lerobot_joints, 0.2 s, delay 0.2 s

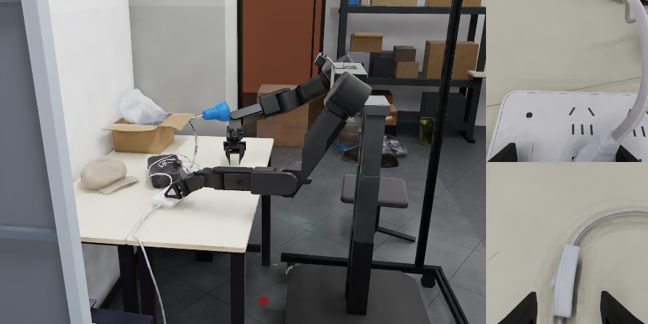R joints -54 36 68 -60 -20 70 -6, 449 -154 66, -10 75 -65, 99 13 0, 39. L joints 32 -6 -10 56 10 -9 -26, 650 167 49, 85 -20 -49, -23 -97 1, 56. Camera 137 1838 802, 13 -93 -34, -99 -14 0
{"right_j1.pos": -53.9, "right_j2.pos": 35.9, "right_j3.pos": 67.9, "right_j4.pos": -60.3, "right_j5.pos": -20.3, "right_j6.pos": 69.9, "right_j7.pos": -6.1, "right_grip.pos": 39, "left_j1.pos": 32.0, "left_j2.pos": -5.8, "left_j3.pos": -9.8, "left_j4.pos": 55.7, "left_j5.pos": 9.8, "left_j6.pos": -8.7, "left_j7.pos": -26.4, "left_grip.pos": 56}

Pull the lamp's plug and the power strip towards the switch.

{"right_j1.pos": -54.1, "right_j2.pos": 37.1, "right_j3.pos": 67.5, "right_j4.pos": -62.5, "right_j5.pos": -23.3, "right_j6.pos": 70.4, "right_j7.pos": -3.9, "right_grip.pos": 40, "left_j1.pos": 32.3, "left_j2.pos": -5.0, "left_j3.pos": -10.5, "left_j4.pos": 54.9, "left_j5.pos": 9.3, "left_j6.pos": -8.8, "left_j7.pos": -25.8, "left_grip.pos": 45}
